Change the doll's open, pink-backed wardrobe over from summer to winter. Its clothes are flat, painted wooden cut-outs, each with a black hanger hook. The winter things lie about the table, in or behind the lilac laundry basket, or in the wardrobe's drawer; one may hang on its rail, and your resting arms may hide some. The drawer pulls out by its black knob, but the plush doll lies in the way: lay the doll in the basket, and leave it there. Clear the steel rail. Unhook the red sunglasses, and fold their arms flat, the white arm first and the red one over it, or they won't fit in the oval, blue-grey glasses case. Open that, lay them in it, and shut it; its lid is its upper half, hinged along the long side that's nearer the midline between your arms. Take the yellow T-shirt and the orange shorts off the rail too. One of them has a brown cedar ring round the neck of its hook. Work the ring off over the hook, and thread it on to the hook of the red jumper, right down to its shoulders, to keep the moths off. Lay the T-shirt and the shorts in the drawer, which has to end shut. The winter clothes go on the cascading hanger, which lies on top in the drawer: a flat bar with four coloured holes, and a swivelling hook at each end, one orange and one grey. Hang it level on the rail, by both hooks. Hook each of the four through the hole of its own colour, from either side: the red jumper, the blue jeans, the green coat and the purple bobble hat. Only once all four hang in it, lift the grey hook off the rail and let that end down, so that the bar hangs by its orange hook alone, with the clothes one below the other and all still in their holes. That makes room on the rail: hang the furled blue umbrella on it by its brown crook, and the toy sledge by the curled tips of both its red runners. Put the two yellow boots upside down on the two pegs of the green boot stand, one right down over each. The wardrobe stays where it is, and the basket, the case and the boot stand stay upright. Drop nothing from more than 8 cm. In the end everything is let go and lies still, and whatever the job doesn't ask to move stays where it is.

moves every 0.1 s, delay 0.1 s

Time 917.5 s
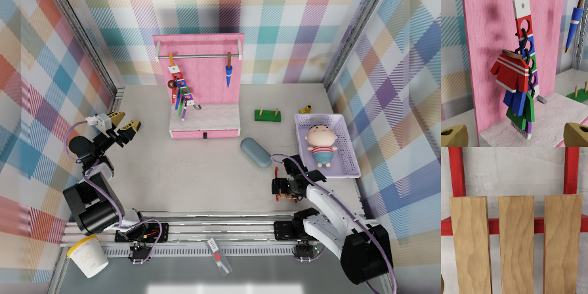C560 R566729329504597524600497492091 L415666376563492577577500437057

R501506500
R501506500
R501506500
R501506500
R501506500
R501506500
R500505500
R500503501
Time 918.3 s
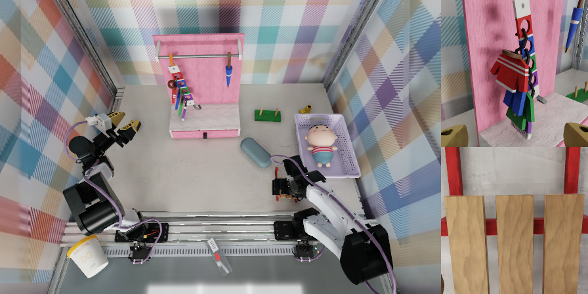C560 R566730329504597524600497493091 L415666376563492577577500437057

R499501502
R500503501497500500500
R500505500494500499500
R499504500495500499500
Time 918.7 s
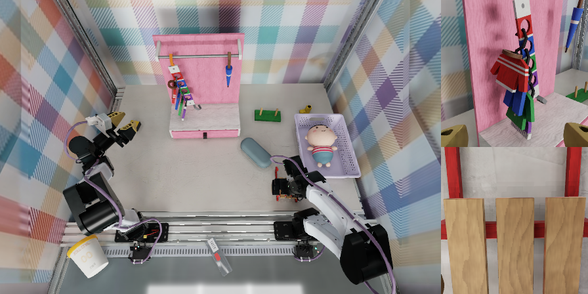C560 R567731329505597524600497493091 L415666376563492577577500437057

R498500502
R497495506502500501460
R497494507503500501460
R497494506502500501460
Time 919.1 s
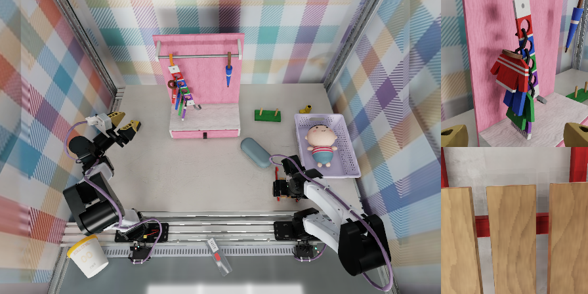C560 R567733327507598518600495493083 L415666376563492577577500437057

R497494506502500501460
R497494506502500501460
R497494506
R497494506
R497494506
R497495505
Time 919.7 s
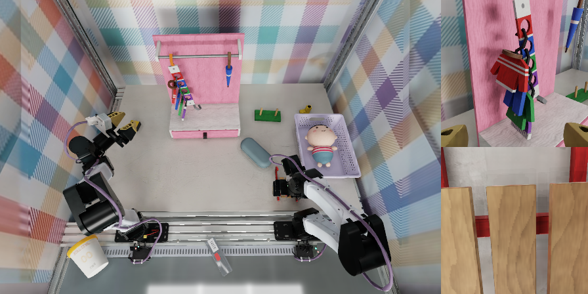C560 R567732328506598519600495493083 L415666376563492577577500437057

R498497503
hold
hold
hold
R499499500500500501514
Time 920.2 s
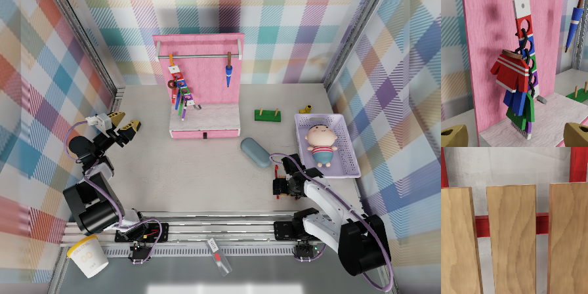C560 R567731329506598520600495493083 L415666376563492577577500437057

R499500500500500501509
R499500499500500500508
hold
hold
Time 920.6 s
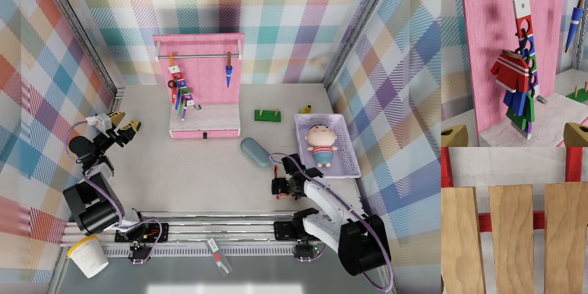C560 R567731329506598520600495493091 L415666376563492577577500437057

hold
hold
hold
R500500501
R501499503498501500500
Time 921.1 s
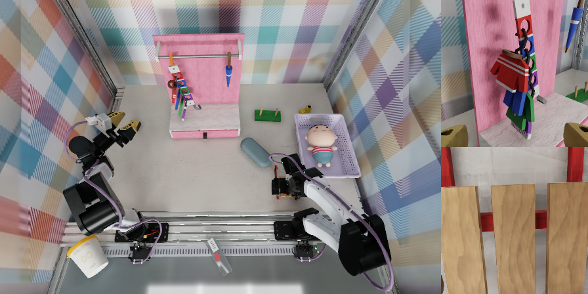C560 R567731329506598520600495493091 L415666376563492577577500437057

R501499506497501499500
R500498508496501499500
R501499505497501499500
R501500502
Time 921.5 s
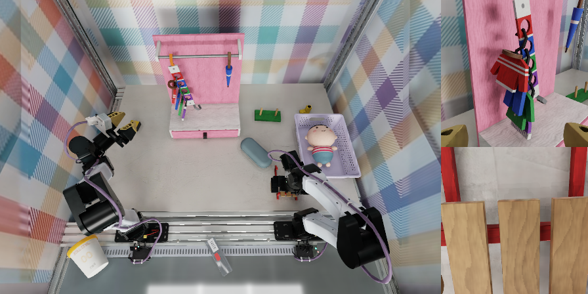C560 R566731331507598517600494494091 L415666376563492577577500437057

R502501499
R502501499
R502501499
R502501499
R502501499
R502501499
R502501499
R502501499
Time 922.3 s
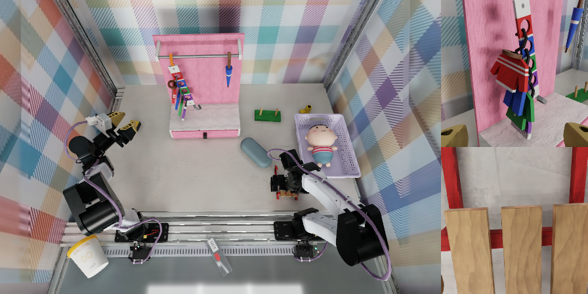C560 R566731332507598517600494494091 L415666376563492577577500437057

R502500499
hold
hold
R501500499500500500460
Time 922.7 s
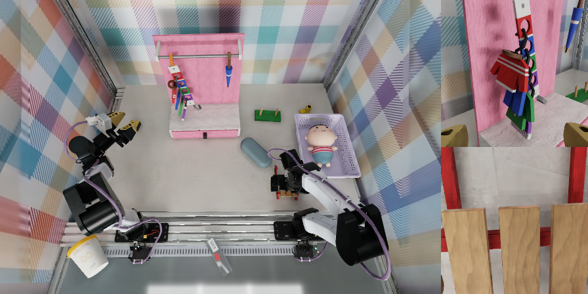C560 R566731332507598517600494493091 L415666376563492577577500437057

R501500500500500500460
R501500500500500500460
R501501499500500500460
R501501499499500500460
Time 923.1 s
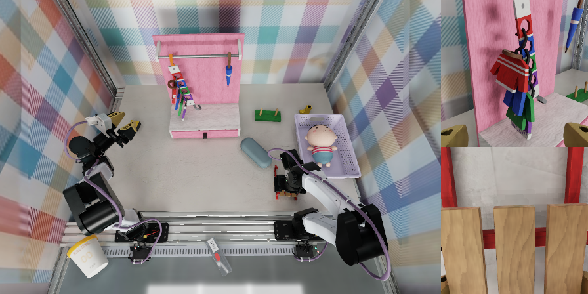C560 R566731332507598517600494493065 L415666376563492577577500437057

R501501499499500500460
hold
hold
hold
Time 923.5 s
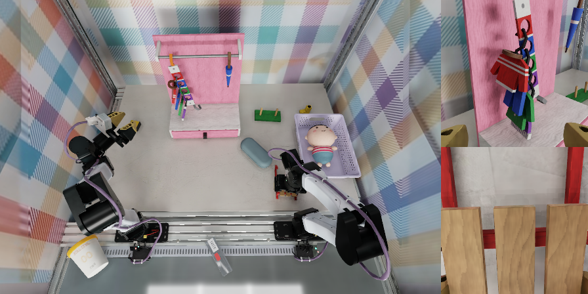C560 R566731332507598516600494492065 L415666376563492577577500437057

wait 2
R499485499 L501499500
R499470499
R499471500
R497468496501497501490
R496467490499495502490
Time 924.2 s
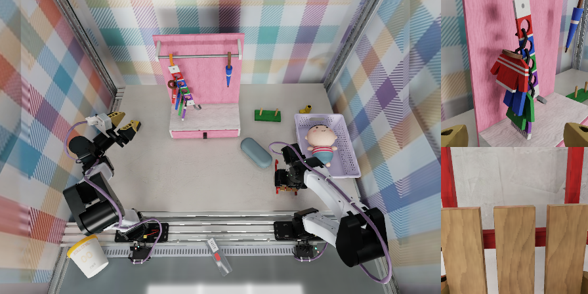C560 R566723335506598520600495492065 L415666376563492577577500437057

R493459490499493503490
R493468492500493503490
R486472492501488506490
R479474492502483509490
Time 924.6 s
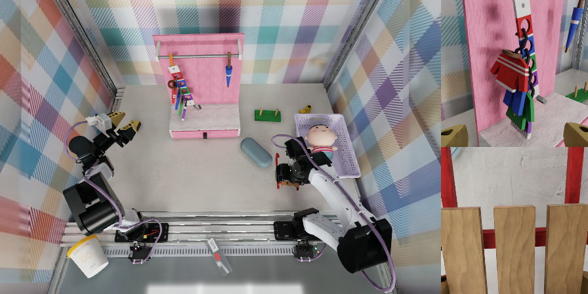C560 R564712336503597523600499495065 L415666376563492577577499437057

R480478494502485508490
R475473498505482510490
R471472498506480512490
R476477498505483510490
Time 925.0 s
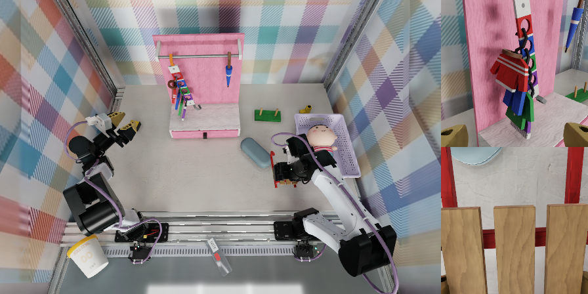C560 R559705336492596525600507507065 L415666376563492577577499437057

R473473499507481511490
R470470499507479512490
R475475499506482510490
R472472500507481512490
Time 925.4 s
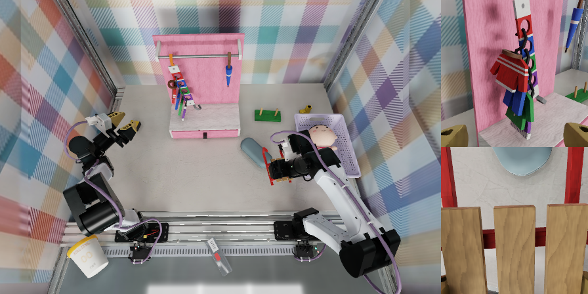C560 R552697337478593529596516522065 L415666376563492577577499437057

R469471499508479513490
R474475499506482511490
R474476499507482511490 L512493492500504497494
R474477499506482510490 L523487484500507494494
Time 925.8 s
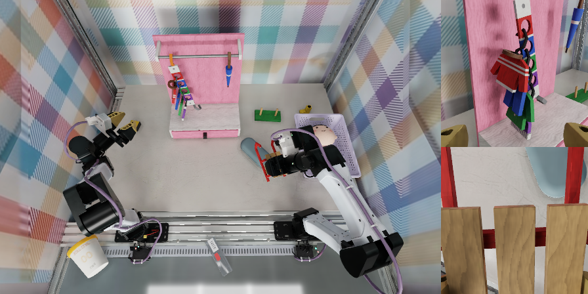C560 R546690338465588531590523537065 L415666376563492577577499437056

R472475500507481511490 L532482478500509492500
R470471502508481512490 L537481474500511490500
R470471501508480513490 L536481473499511489500
R470470501509480513490 L534483474498511489500
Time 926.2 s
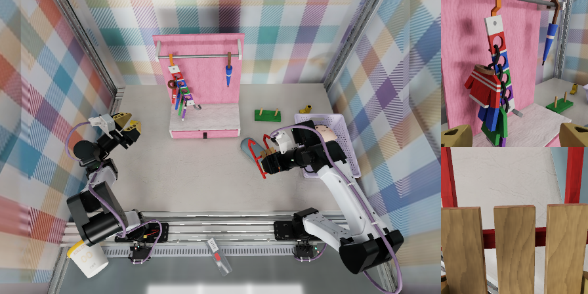C560 R539683340452583529581529551065 L426659369570486570570495429052

R469469501509480514490 L535484474498510489500
R469468502510480514490 L535485474498510489500
R468467502510480514490 L534487475498509489500
R468466502511480515490 L532489476498509489500
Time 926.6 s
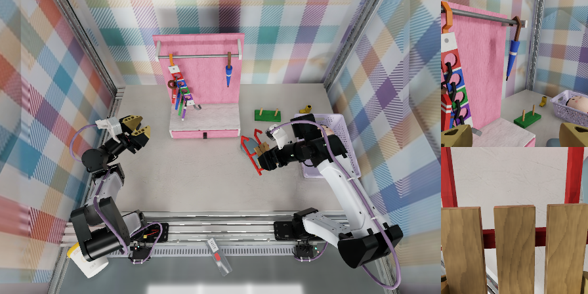C560 R533676341440576525570534563065 L438653361577480561560490421052

R468465502512479515490 L532490477498508489500
R468465503512480515490 L531492478497508490500
R468464503513479515490 L531493479497507489500
R467464502513479516490 L530496482495507488500
